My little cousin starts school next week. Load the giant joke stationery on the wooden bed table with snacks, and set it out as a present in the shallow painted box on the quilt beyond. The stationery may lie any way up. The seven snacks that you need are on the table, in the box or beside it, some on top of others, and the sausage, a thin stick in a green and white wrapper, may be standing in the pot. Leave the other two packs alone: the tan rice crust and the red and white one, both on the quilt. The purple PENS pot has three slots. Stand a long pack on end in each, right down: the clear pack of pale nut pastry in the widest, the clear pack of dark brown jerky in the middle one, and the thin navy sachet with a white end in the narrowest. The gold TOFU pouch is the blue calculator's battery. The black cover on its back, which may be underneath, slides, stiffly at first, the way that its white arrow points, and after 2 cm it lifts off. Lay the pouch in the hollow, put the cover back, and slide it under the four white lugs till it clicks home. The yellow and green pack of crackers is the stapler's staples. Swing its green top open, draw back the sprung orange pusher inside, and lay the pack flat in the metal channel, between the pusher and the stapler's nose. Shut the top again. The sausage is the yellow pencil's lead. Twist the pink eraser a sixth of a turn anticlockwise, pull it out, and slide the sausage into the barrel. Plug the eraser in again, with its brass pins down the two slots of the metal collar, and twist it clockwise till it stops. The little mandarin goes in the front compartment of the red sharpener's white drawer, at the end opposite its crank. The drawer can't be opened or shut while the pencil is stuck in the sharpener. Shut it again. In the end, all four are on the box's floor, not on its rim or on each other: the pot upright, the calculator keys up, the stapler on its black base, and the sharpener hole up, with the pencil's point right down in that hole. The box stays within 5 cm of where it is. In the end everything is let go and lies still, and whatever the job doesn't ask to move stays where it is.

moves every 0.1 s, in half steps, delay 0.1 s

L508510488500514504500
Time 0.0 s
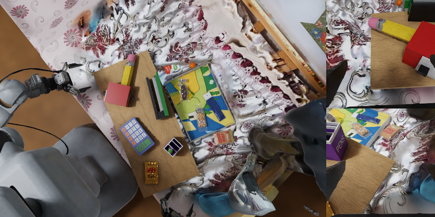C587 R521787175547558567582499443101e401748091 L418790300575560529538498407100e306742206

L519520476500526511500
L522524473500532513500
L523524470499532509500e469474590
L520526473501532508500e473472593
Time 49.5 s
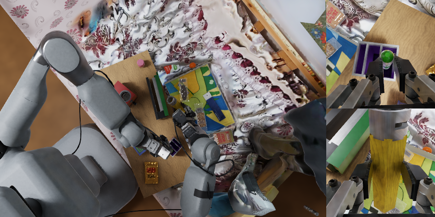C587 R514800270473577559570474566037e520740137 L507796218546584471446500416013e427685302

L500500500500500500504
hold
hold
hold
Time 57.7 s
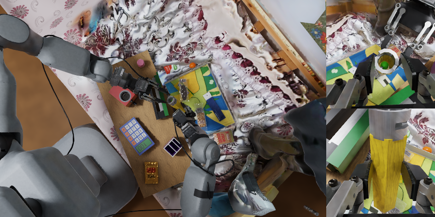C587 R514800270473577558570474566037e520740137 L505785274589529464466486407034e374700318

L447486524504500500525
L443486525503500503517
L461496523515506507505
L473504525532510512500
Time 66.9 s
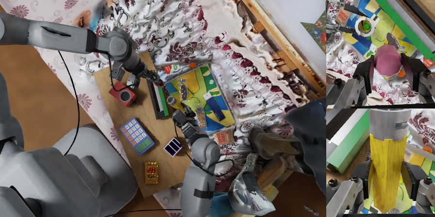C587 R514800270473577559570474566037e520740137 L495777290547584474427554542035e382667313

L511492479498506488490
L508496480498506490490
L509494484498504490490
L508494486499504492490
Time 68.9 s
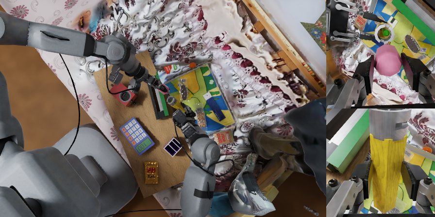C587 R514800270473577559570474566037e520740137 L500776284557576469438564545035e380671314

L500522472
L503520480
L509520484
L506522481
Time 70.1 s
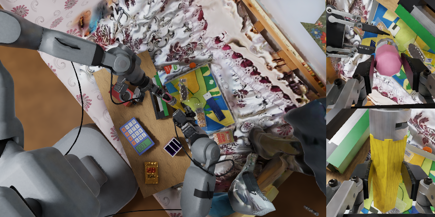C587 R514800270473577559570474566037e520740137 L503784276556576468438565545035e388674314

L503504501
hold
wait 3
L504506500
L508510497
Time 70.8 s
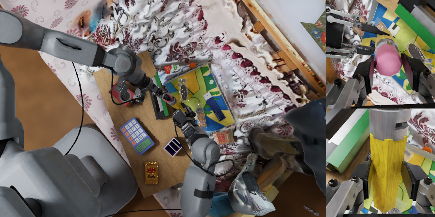C587 R514800270473577559570474566037e520740137 L504785276556576468438565545035e389675314

L506508498
L506506498
L506508498
L504508499
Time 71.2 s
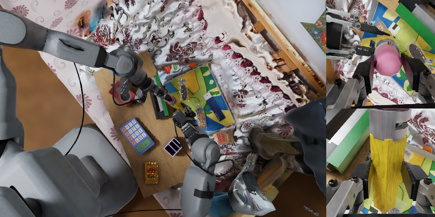C587 R514801270473577558570474566037e520740137 L505786275556576468438564545035e390675314

L502504499
hold
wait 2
L500502500511512496490
L500502500520524491490
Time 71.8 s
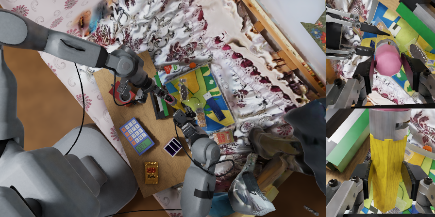C587 R515801270474577558570474566037e520740137 L505786275557576468440564547035e391676314

R496498501 L498502501521528488490
R496498501 L498502501521528488490
R496498501 L498500501522526490490
R496498501 L497500499522526490490
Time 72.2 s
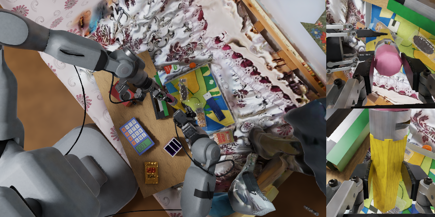C587 R515801270474577558570474566037e520740137 L506787275557576469459559570035e392674314

R496498501 L498500501522528490490
R496498501 L498500501521528488490
L498500501521528488490
L498500501522528490490
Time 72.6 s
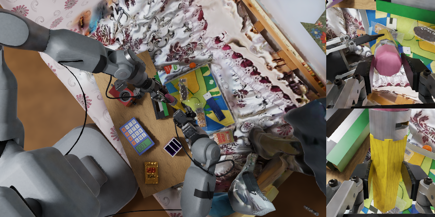C587 R515801270474577558570474566037e520740137 L505786275557576469481549585035e393673313

L498500501522528490490
L498500501521526488490
L498500501521526488490
L498502501522528490490
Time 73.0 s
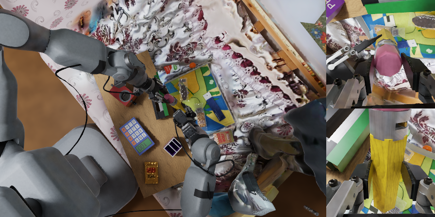C587 R515801270474577558570474566037e520740137 L505786275558576470500537593035e394671312

L498502501522528490490
L498500501521528488490
L498500501521526488490
L498500501520526491490
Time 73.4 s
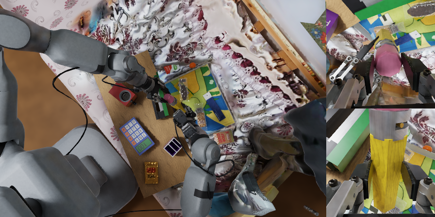C587 R515801270474577558570474566037e520740137 L505786275558576470525518595035e395669311

L496496501511514496490
L496494506
L495494504
R504502499 L497496503
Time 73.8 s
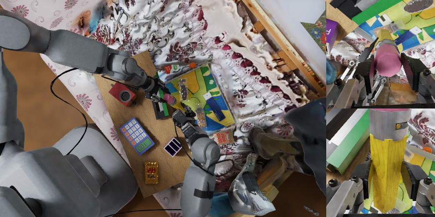C587 R514800270473576559570474566036e520740137 L505786275557576470532513594035e396667311

R506502498
R506502498
R506502498
R506504498
R503504497
R503504497
R505504496
R505504496
R505504496
R505504496
R505504496
R505504496 L500500500500500500520
R503504497 L500500500500500500520
R504504499 L500500500500500500517
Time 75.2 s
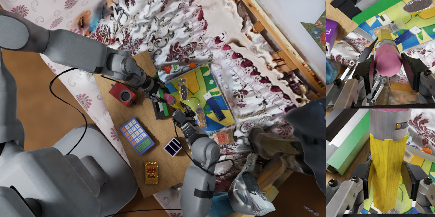C587 R514800270473576559570474567036e520740137 L505785275558576470532513594042e395667311

R504504499 L500500500500500500506
R504504499
R504504499
R504504499
R504504499
R504502499
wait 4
L484476508
L466454517
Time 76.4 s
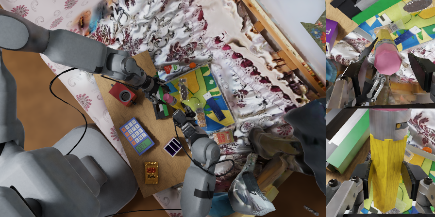C587 R514800270473576559570474566036e520740137 L504785276557576470532513594053e394666311

L468452518
L474448510505504502500
L474440505508508505500
L479428506508508505500
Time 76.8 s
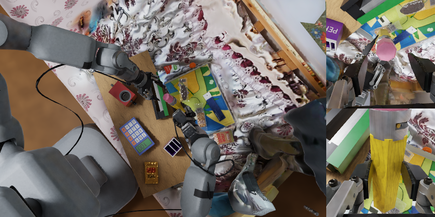C587 R514800270473577559570474566036e520740137 L498775279556578471533512594053e385660309

R515500494500504500490 L464442511509508507500
R532500488500506500490 L451452512511508507500
R539500485500508500490 L443456513509508507500
R523498494 L465472504504506505500
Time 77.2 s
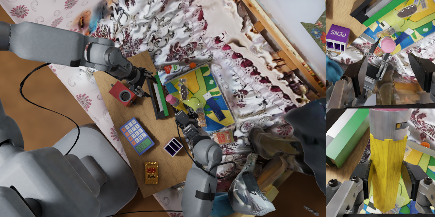C587 R518801268475577559572474564036e520739135 L489764281550583473538507592053e377652305

R521498494500506500490 L461488510506504504500
R529498491500508500490 L437498515507506508500
R540498487500508500490 L429494516507508508500
R524498491 L458496507504504505500
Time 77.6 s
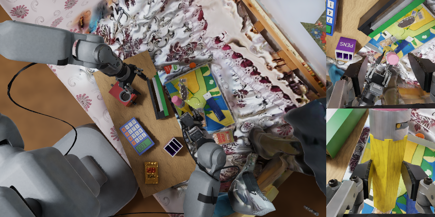C587 R524801266478577560575474561036e520739134 L479761284545586475542504591053e369649303

R508498497 L456504508503504503500
R497496503 L438514512507506506500e468486484
R497496503 L431518515505506509500e467482480
R497496503 L456510508504504505500
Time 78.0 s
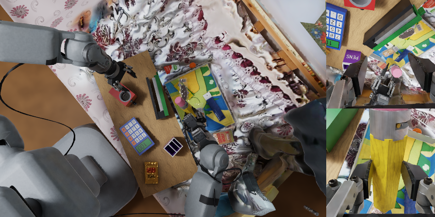C587 R527801265479577560576474560036e520738133 L468762287540589477545502589053e361648301

R497496503 L458516507503504503500
R497496503 L444526510504508505500
R499496503 L434532512505506507500
L460520506504502505500e488492492
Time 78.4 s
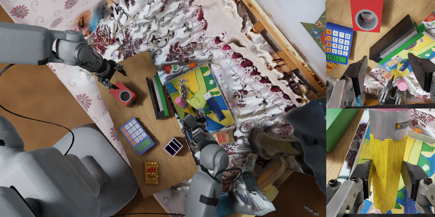C587 R526801266479577560576474560036e520738133 L457767290536591479549500587053e356647299

L463524503502504506500e496494495
L452538509505508507500
L441548509505506507500
L463530503
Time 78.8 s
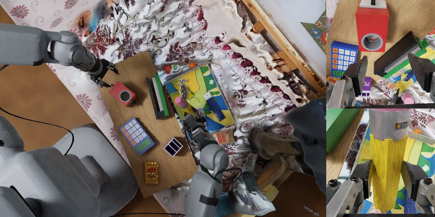C587 R526801266479577560576474560036e520738133 L448773292532593482553499585053e354647298

L471534502502504506500
L467548508505508507500
L457558505503506509500
L470542500502504506500
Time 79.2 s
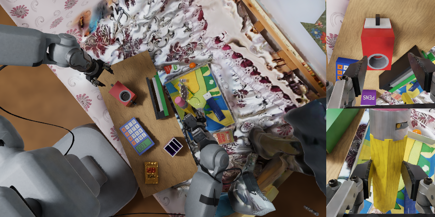C587 R526800266479577560576474560036e520738133 L441781294528595484556498583053e354649299

L482536498501504504500
L489538498501504504500
L489536498502504506500
L492528501
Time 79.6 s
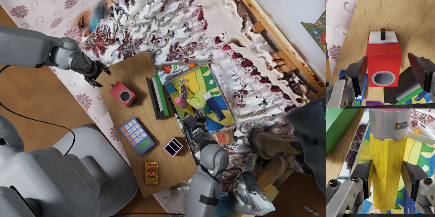C587 R526800266479577560576474560036e520738133 L438789294524596485558498581053e357651302

L494522500501502504500
L496518500
L496516501501502502500
L497514503
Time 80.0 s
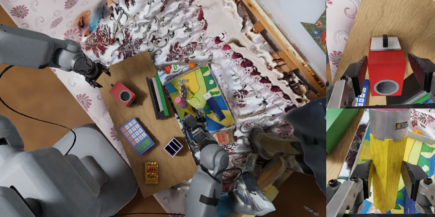C587 R526800266479577560576474560036e520738133 L436794294522596485559499580053e361653304

L498514501501502502500
L498512501
L498512501
L499506503
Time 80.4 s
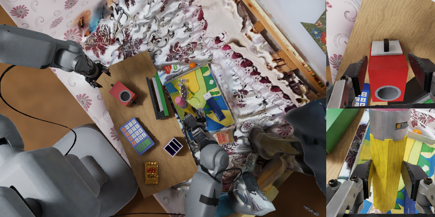C587 R526800266479577560576474560036e520738133 L436796294521597485560499580053e362653304

hold
hold
hold
L509528495500504500480
L514552493500506500480
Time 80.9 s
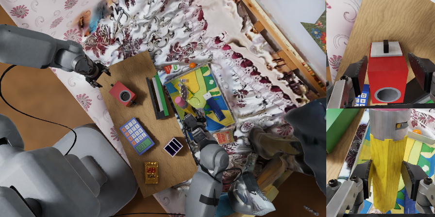C587 R526800266479577560576474560036e520738133 L436797295521597486560499580051e363654305

L507544491500504500486
L506536493
L508534493
L505532492
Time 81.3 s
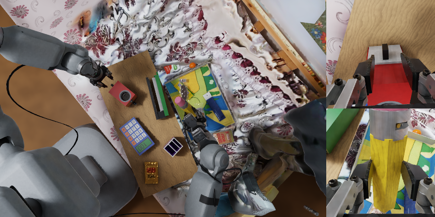C587 R526800266479577560576474560036e520738133 L438805294521597486562498578035e369659309

L504518494
L505516496
L505516496
L502518495
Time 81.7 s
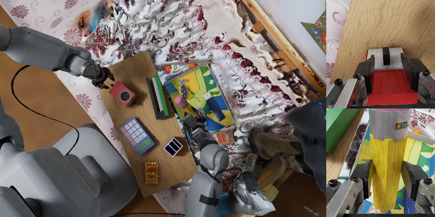C587 R526800266479577560576474560036e520738133 L439810293521597486562498578035e372662310

L505514496
L505514496
L505512496
L502514495
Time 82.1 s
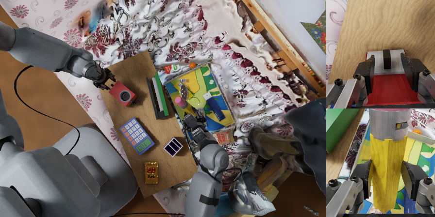C587 R526800266479577560576474560036e520738133 L440812292521597485562498578035e374664311

L503510497
L501504497
hold
hold
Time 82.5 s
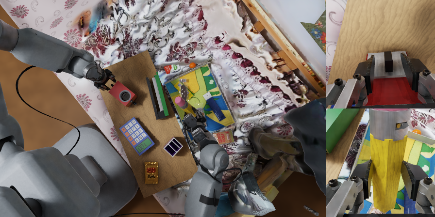C587 R526800266479577560576474560036e520738133 L440814292521597485562498578035e376665312

hold
L502500499500500500465
L502500499500500500465
L500500500500500500477
L500500500500500500491
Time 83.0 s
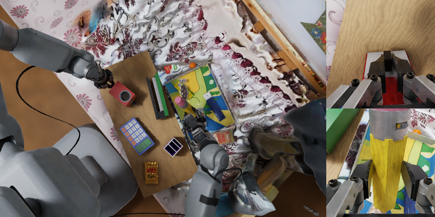C587 R526800266479577560576474560036e520738133 L440814292521597485562498578010e376665312

L500500500500500500490
L500500500500500500490
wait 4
L498502501
L499504503
L490504508
L483504513
L472504523
L465504528
